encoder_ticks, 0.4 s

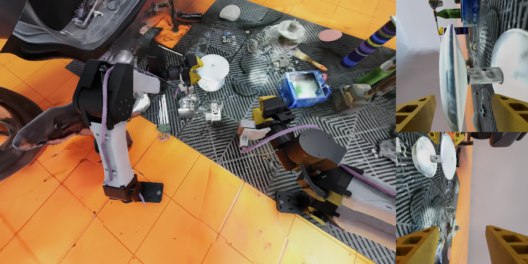R joints 51 66 23 31 31 -84, 284 -99 195, 93 33 -17, 16 6 99, 49. L joints -7 137 79 45 70 102, 500 95 99, 23 -97 -7, -1 7 -100, 59. Camera 75 64 554, 31 5 -95, 6 -100 -3
2625,2799,2309,2406,2398,1094,49,1970,3601,2944,2561,2839,3211,59

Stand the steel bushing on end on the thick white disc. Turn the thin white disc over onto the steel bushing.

2625,2799,2309,2406,2398,1094,50,2022,3547,2871,2569,2864,3232,60
